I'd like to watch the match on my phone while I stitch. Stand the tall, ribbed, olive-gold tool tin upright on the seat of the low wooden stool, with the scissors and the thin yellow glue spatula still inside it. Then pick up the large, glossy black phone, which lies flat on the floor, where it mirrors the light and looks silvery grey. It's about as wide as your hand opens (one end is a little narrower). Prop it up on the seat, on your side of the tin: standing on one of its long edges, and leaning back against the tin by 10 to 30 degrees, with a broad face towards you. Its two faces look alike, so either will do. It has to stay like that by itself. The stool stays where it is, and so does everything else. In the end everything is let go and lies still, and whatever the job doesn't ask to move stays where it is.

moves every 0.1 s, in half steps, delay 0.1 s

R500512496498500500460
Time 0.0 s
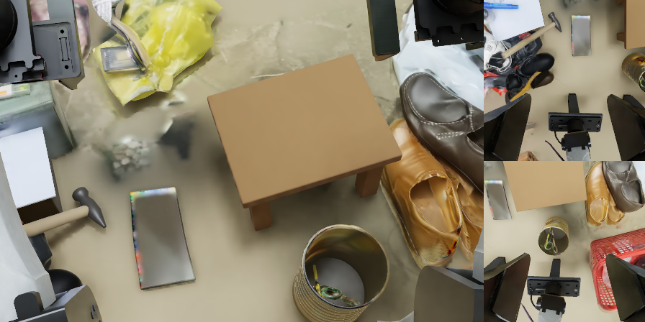C561 R546622350494586551599499513087 L449625342496589546599499512087

R503526492498500500460
R504552484496500498466
R506562479498498496490
R508542483504498496494
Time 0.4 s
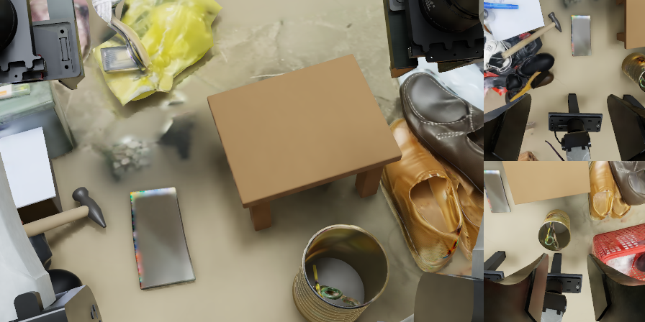C561 R545632347493590543599501514039 L449625342496589546599499512087

R509540487509498495500
R511548489509500495500
R512564483505500494500
R511544491505500494500
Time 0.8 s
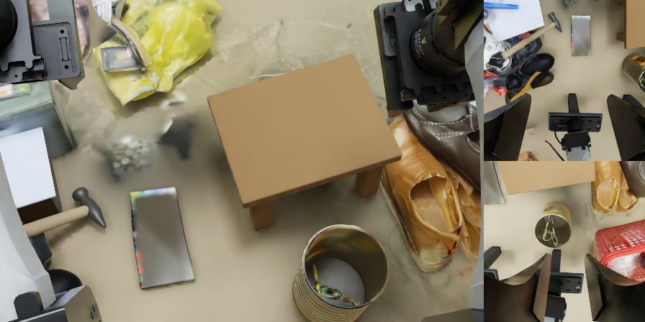C561 R546642343494591540599501514039 L449625342496589546599499512087

R513542495507500495500
R513550493507500495500
R514566483503498494500
R511548489505498494500
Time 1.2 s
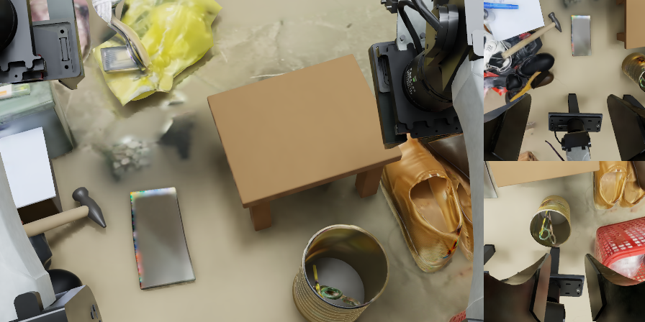C561 R547655339495593536599500515039 L449625342496589546599499512087

R513546493507498495500
R513552493507500495500
R514566483503500494500
R511548489503500494500
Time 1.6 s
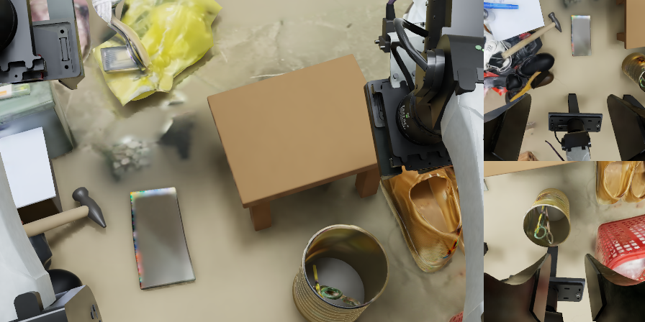C561 R547664336495594533599499515039 L449625342496589546599499512087

R513548493505500494500
R513554495505498492500
R514570485503498492500
R511552489503498494500
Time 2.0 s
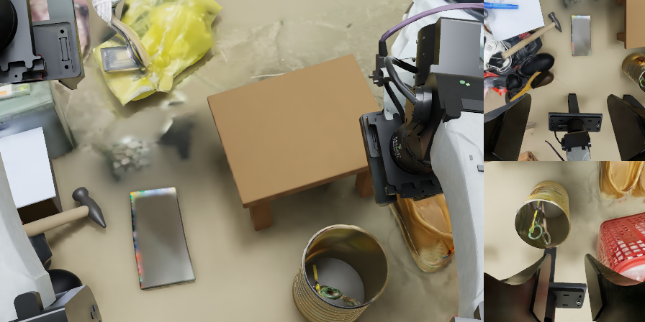C561 R548677332497596528599499516039 L449625342496589546599499512087

R513550493505500494500
R514552498505500494500
R513568489503500494500
R511554491501500494500
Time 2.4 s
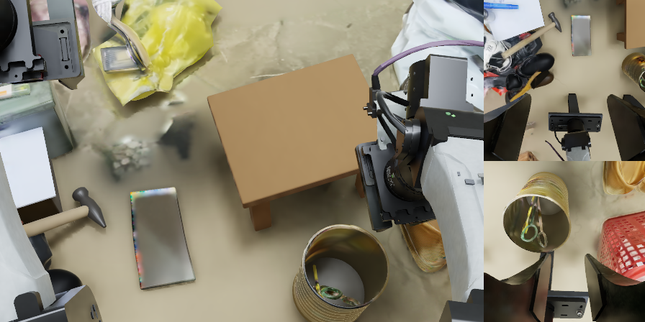C561 R549687328498597526599498517039 L449625342496589546599499512087

R513548495503500494500
R512540501503500494500
R511542495
R511538495498498496500
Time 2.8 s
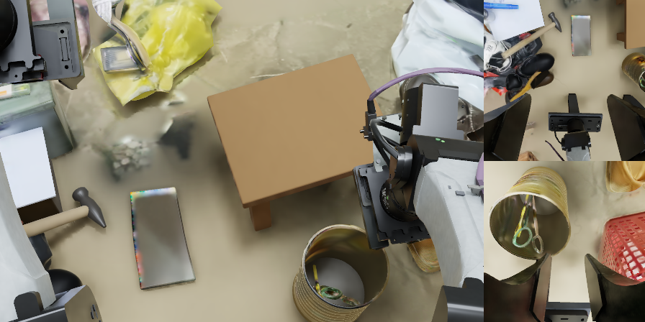C561 R550695326499597525598496517039 L449625342496589546599499512087

R510530497
R508524499
R506520497
R506518497498500498500
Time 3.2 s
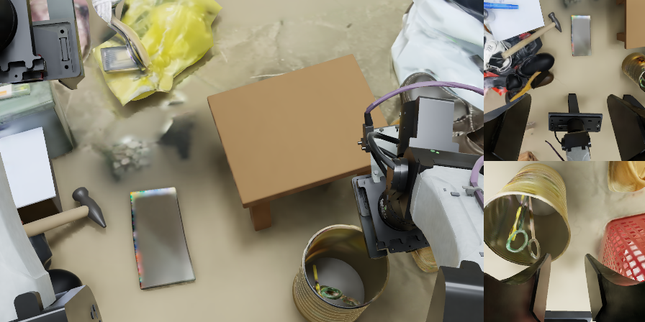C561 R550699326500597525598496518039 L449625342496589546599499512087

R507520495
R507520493
R507518491
R507512493
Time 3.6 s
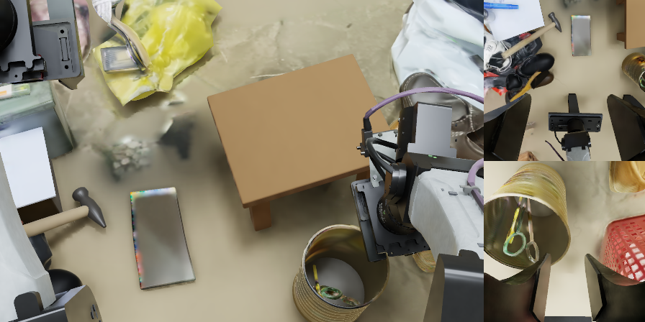C561 R551701325500597524598496518039 L449625342496589546599499512087

R504508496
R504504496
R503504494
R503504492
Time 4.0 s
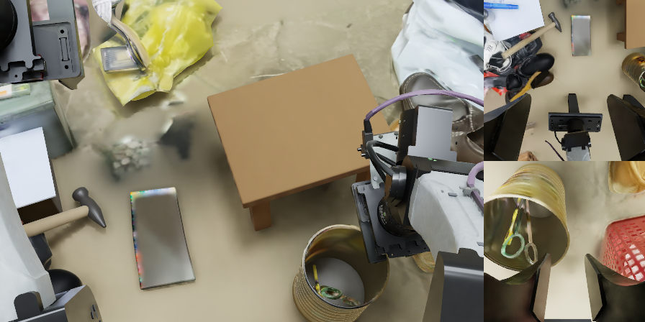C561 R551702326500597525598495518039 L449625342496589546599499512087

R503504492
R503504494
R502502496
hold
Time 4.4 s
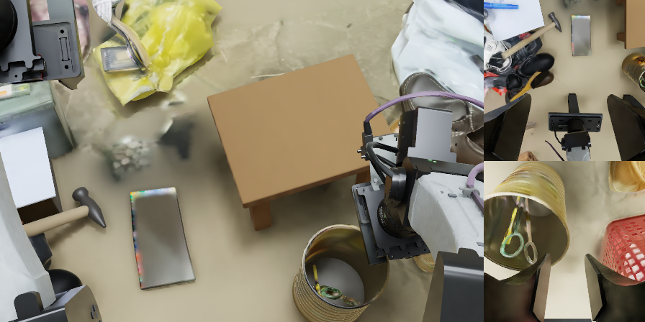C561 R551702325500597524598495518039 L449625342496589546599499512087

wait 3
R500510500
R500520500
R500542502
R501552506
R503544512
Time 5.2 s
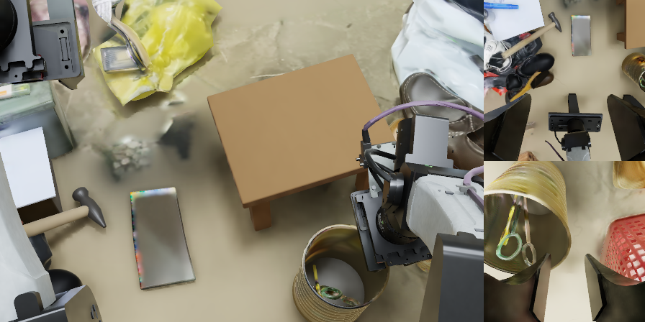C561 R551707323500598521598496518039 L449625342496589546599499512087

R504534521508500499500
R503526528510500499500
R503526525508500499500
R502524518508500499500
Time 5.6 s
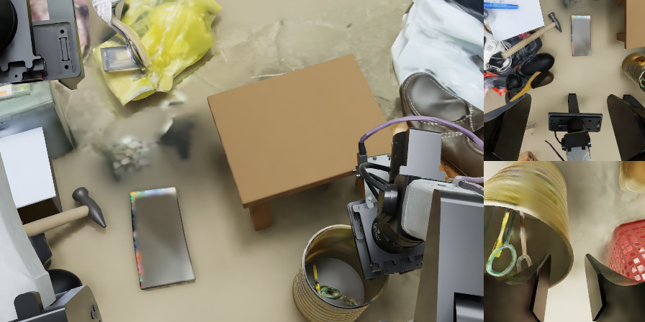C561 R551714323500598520598496518039 L449625342496589546599499512087

R502520516508500499500
R501514514506500499500
R501512514
R501512512
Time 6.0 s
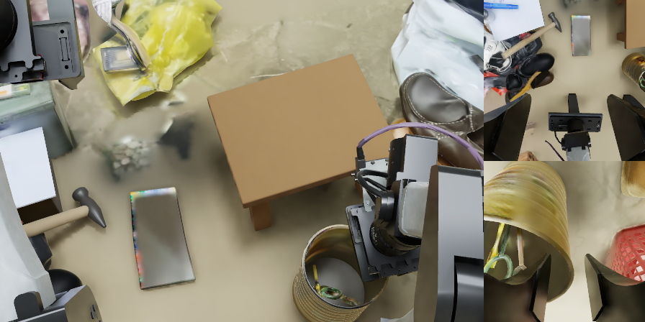C561 R551717324500598522598496518039 L449625342496589546599499512087

R501516510
R499512508
R499506508
R499500510
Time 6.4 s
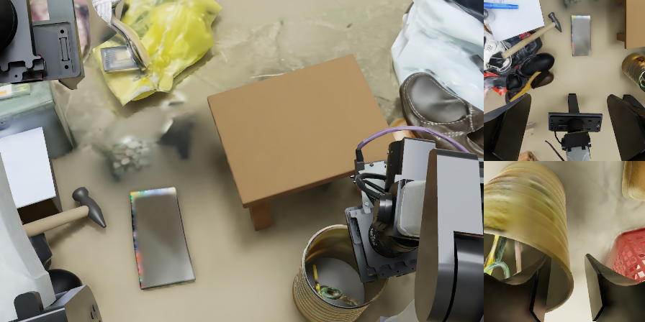C561 R552719324501598522598495518039 L449625342496589546599499512087

R499500508
R500500504
hold
hold
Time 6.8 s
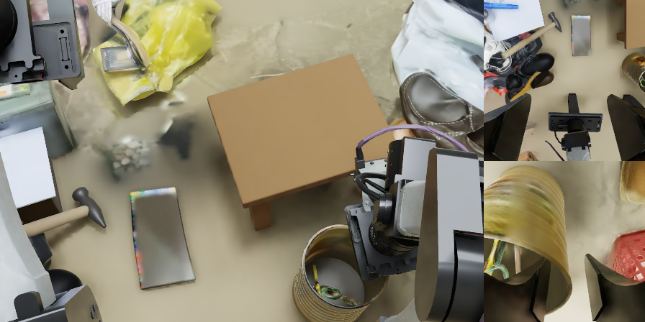C561 R552719325501597523598495518039 L449625342496589546599499512087

hold
hold
R498500500500500502462
R498500500500500502462
R498500500500500502480
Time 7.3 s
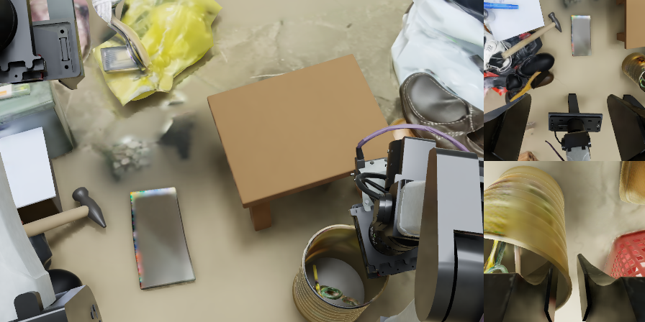C561 R551719325500597523598495517007 L449625342496589546599499512087

R500500500500500500494
R500500500500500500494
R500500500500500500494
R500492500
R500482500
R500458502
R499432506
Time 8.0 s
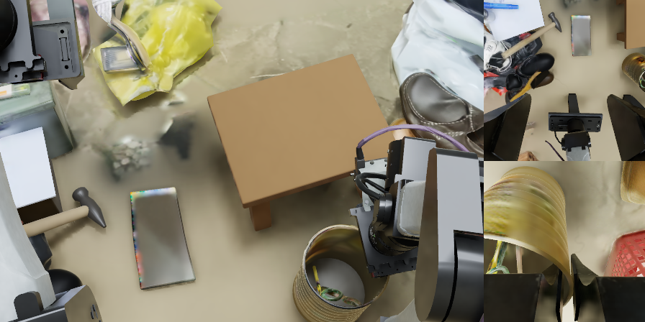C561 R552719325501597523598495517007 L449625342496589546599499512087

R499396514500500498494
R496372520
R492358517496500498494
R485354504490500497494
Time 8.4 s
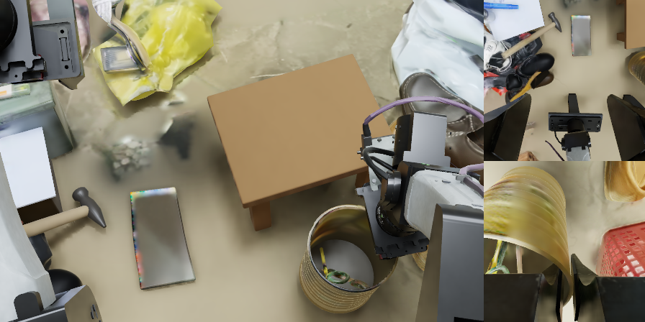C561 R553702331503596528598491518007 L449625342496589546599499512087

R482354496486502499494
R483354492484504498494
R481360504486506499494
R480368518486506497494
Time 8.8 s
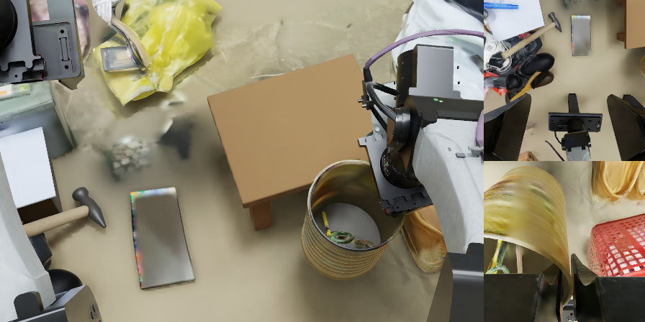C561 R551684336504596527598490519007 L449625342496589546599499512087

R477400532486506499494
R478430540486506499494
R480450540488508499494
R479462548490506499494
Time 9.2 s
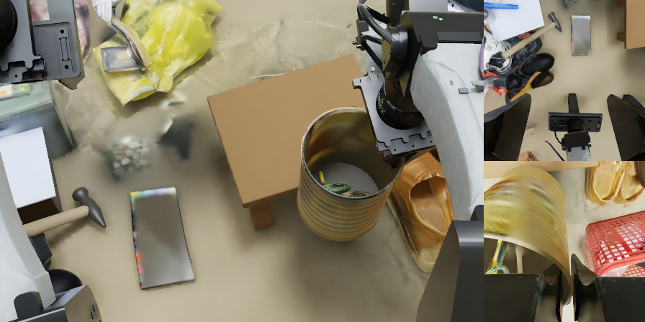C561 R548669346506597523597489520007 L449625342496589546599499512087

R478466560494506497494
R476470570496506498494
R476476574498506498494
R476478574498506498494
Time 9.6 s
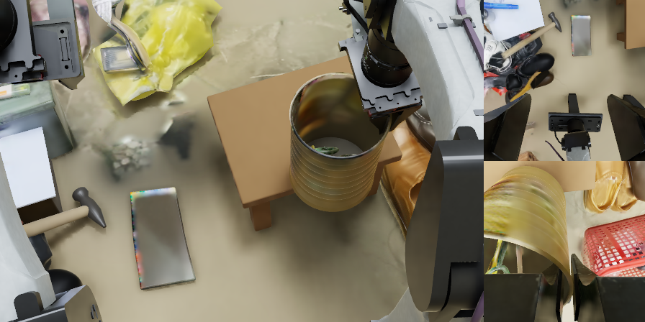C561 R545668357507598521597489520007 L449625342496589546599499512087

R476482574498506498494
R483482546
R483486546
R483490548
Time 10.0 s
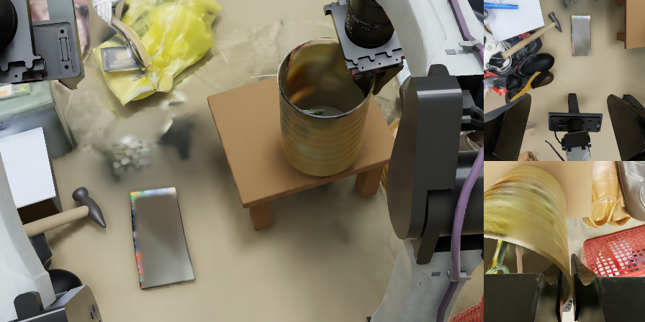C561 R542669370508598520597488519007 L449625342496589546599499512087

R479492564
R479492548
R482494532496504500494
R486492521
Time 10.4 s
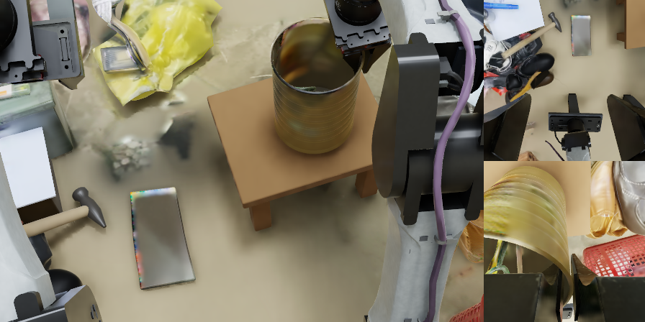C561 R540671380508598520597488519007 L449625342496589546599499512087

R488494523
R488496519
R487494513
R487488509
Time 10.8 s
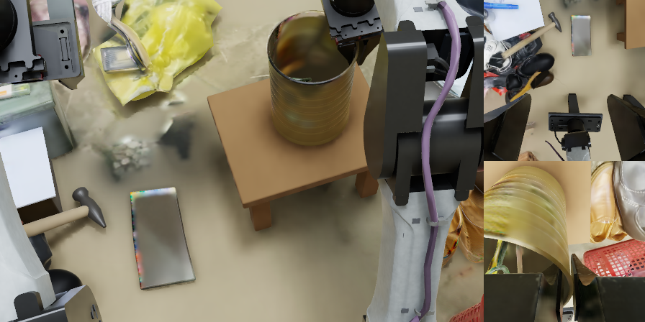C561 R540673385509598519598488518007 L449625342496589546599499512087

R487488505
R489490505
R489494505
R489496507
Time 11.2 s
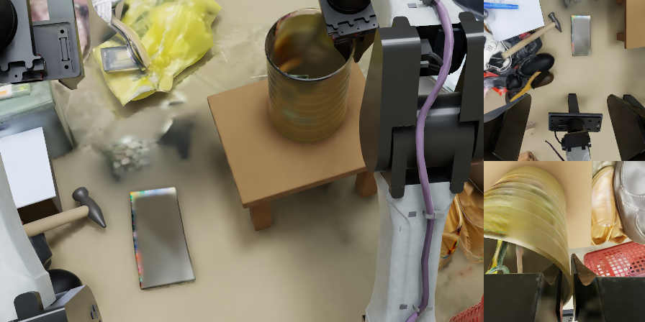C561 R539674387509598519598488518007 L449625342496589546599499512087

R489494505
R490494503
R490494503
R490494501
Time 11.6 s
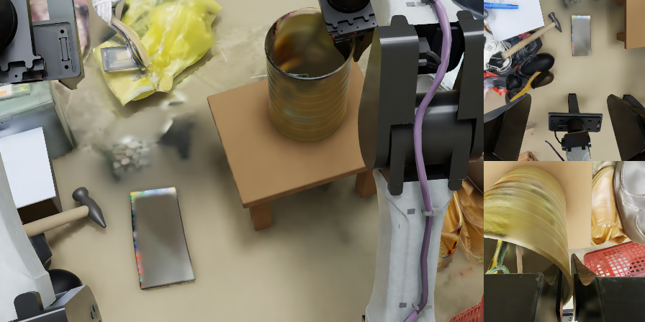C561 R539674387509598519598488519007 L449625342496589546599499512087

R492494501
R490494501
R492494501
R492496501
R496496500
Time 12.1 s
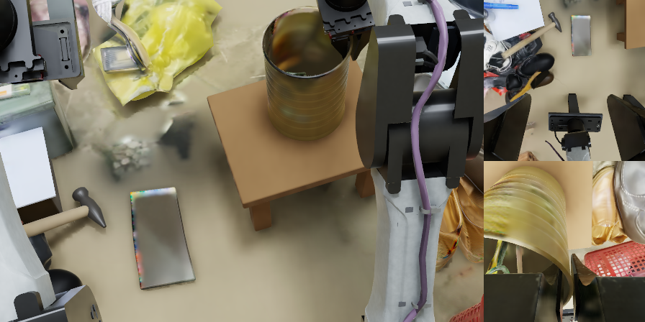C561 R538674388509598519598487518007 L449625342496589546599499512087

R500496498
R500496498
R500496498
R500496496
R500496496
R500496496
R500498498
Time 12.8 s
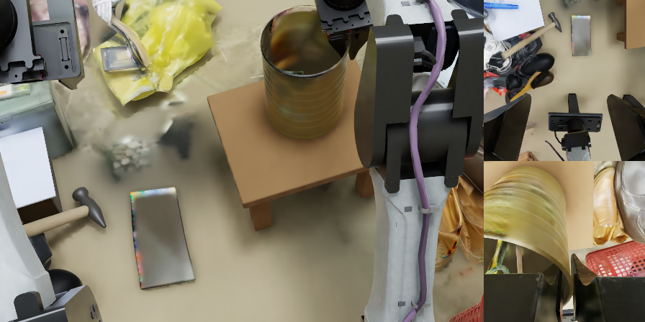C561 R538674388509598518598488517007 L449625342496589546599499512087

hold
hold
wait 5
R502496500502498498540 L500502500498498498500
R500494500502498498540 L500506498498494496500
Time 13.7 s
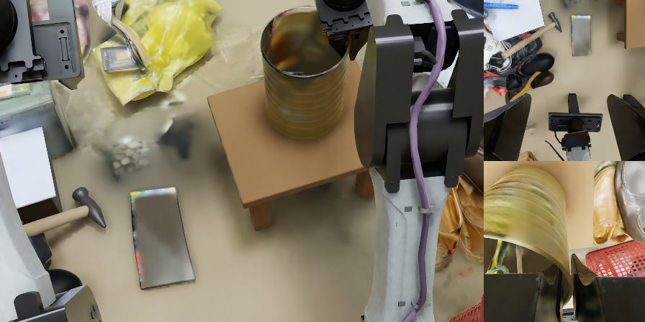C561 R538674387509598518598488517011 L449625342496589546599499512087

R498476500506498501540 L500514496495488489500
R496458498512498503540 L503522494494480485500
R487430495520498504538 L503530492490472479500
R477404491528496505521 L505534492489468475500
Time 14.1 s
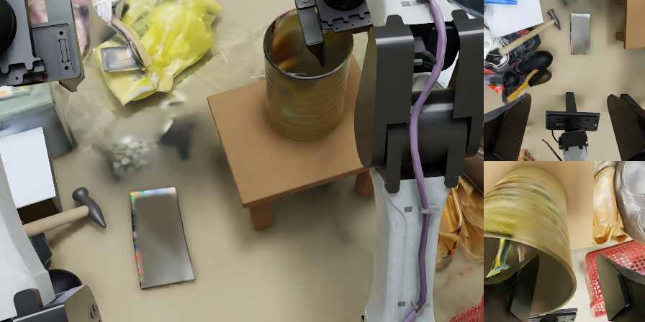C561 R538672388509598520598487517085 L449627341496590543598496518087

R477414491526496505500 L507524495492474477500
R455432485520498504500 L508524497493474475500
R440454480512498505500 L510526497493474473500
R440472478506500505500 L510526497493476475500
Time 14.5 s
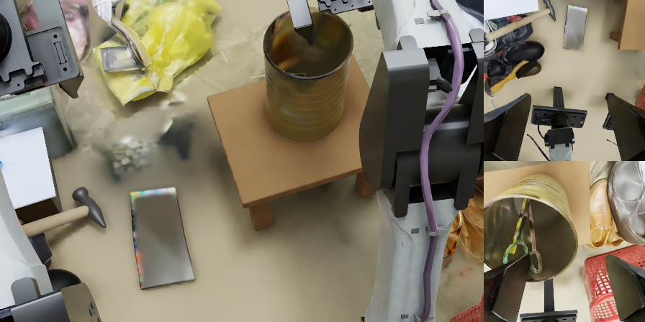C561 R533660387507595532598487518087 L449630340498592540595490529087

R430478474502502504500 L510526497493476475500
R428476474500506502500 L510524499492476477500
R418474473500508502500 L510526499493474475500
R442482482500508500500 L510520501494480479500
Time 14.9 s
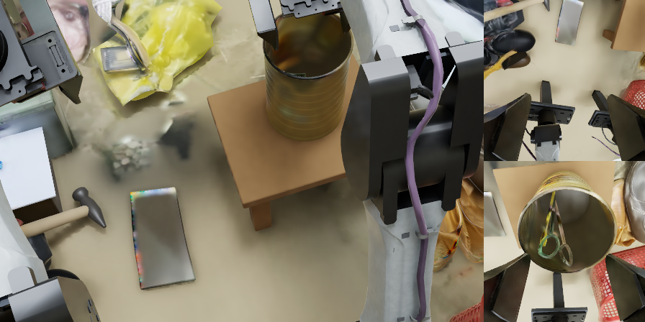C561 R521657384504595531597489521087 L449633339501593536590484540087

R446504478494508497500 L510520501494480479500
R446522478488510497500 L510520501494478479500
R434530479488510495500 L510524499493476475500
R445530484488508495500 L508520499494480479500
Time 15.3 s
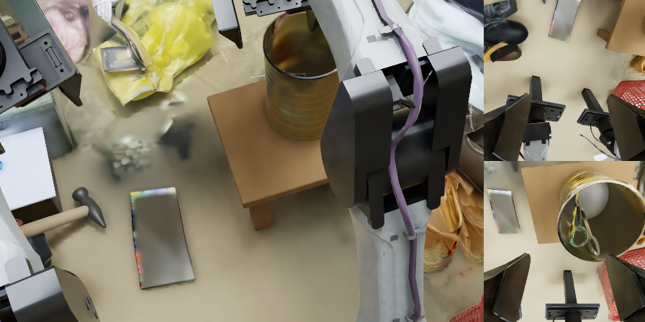C561 R510654380502595531597492521087 L449636338504594533585479548087

R446536482488508495500 L510520499494480479500
R446540482488510495500 L510520499494478477500
R436546481488510495500 L510524497493476475500
R449542485490508495500 L510518499494480479500
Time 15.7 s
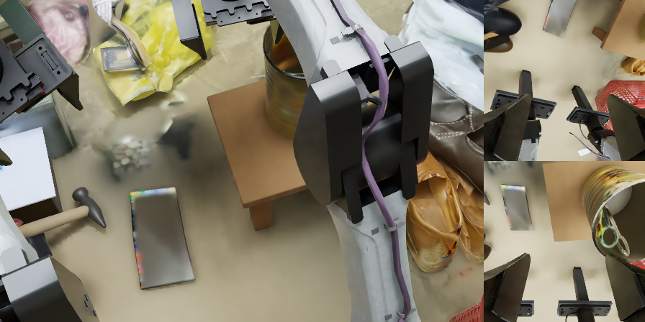C561 R498657377501596527598493521087 L449639337508595531577475558087

R449550485490508495500 L512518499494480479500
R451556485490508495500 L512520499494478477500
R443566486490508495500 L510524497493476475500
R439582487490506495500 L510524497491474475500
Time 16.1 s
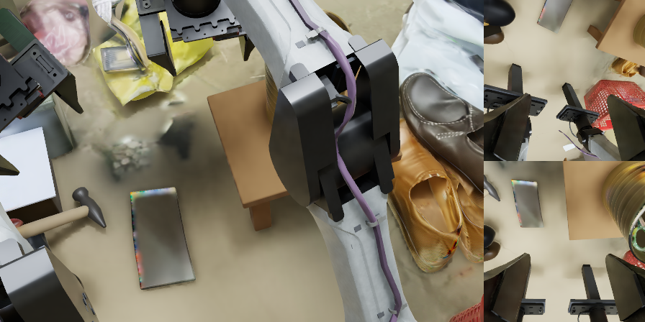C561 R489662374501597523598494521087 L449643337512595529570472565087

R441590490490506495500 L512522497491474473500
R446594494492508497500 L514522498491474473500
R454606497492508497500 L515524496491472473500
R456616497492508499500 L514522498491472473500
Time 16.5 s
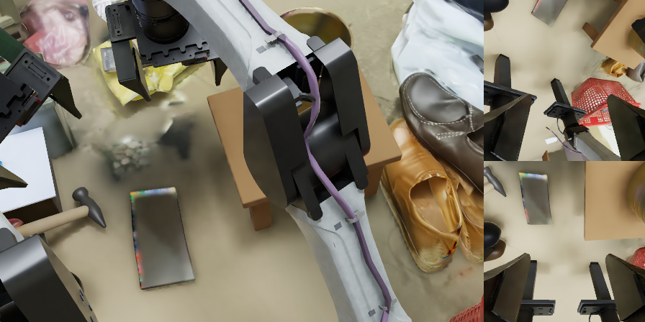C561 R480672371503598518598493521087 L449646336516595527560469574087

R454620497492506499500 L512522497493472473500
R462596500494504501500 L512514499494478477500
R462596498494504501500 L512516497494480477500
R462600496494504501500 L514516498492478477500
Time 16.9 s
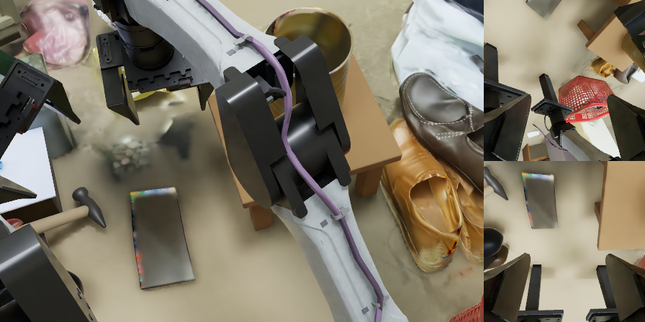C561 R476682370504599515598493520087 L449649335520595526550467580087

R461614492492504501500 L515520496491476475500
R469602491490504501500 L515514496492480477500
R473606489490504501500 L514514498492480477500
R475606491490504501500 L513516495493478475500
